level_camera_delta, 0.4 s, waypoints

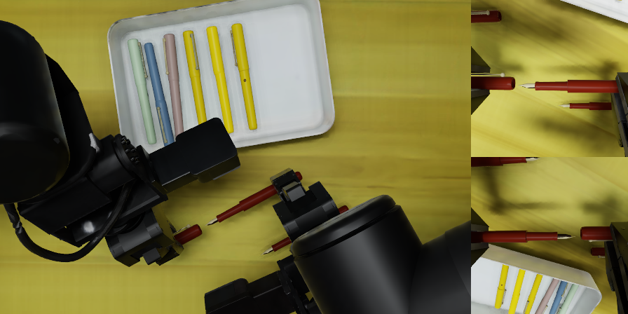R 50 615 -24, -22 88 42, -42 -47 78, 12. L -93 621 -89, 21 90 -37, 42 -43 -80, 17. Camera 698, -2 100 2, 100 2 0

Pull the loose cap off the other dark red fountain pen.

R522502500499500499488 L485507491527500515483
